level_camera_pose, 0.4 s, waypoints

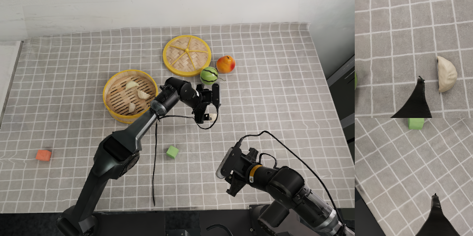R 148 705 129, -35 87 34, 53 -11 84, 40. L 111 794 362, 52 85 7, -4 11 -99, 67. Camera 872, -1 92 38, 100 1 0
R537676282465587534553489584040 L528699341552585507496511401067

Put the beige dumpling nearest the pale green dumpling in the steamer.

R537676282465587534553488584040 L532700340555584506496510401068
